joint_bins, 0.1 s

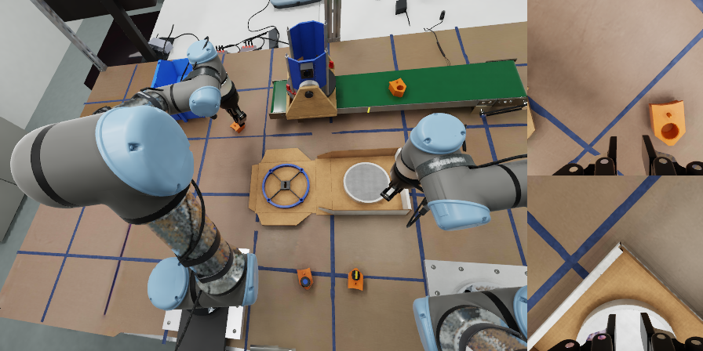R joints 102 -105 140 -129 -89 146, 295 -173 99, 5 5 -100, -73 69 0, 24. L joints -82 -106 -109 -54 90 234, 559 318 95, -1 0 -100, 71 70 -1, 25. Camera -2 2 859, 40 24 -89, 9 -97 -22

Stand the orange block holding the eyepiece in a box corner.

128 128 128 128 128 128 70 129 128 128 130 128 127 71
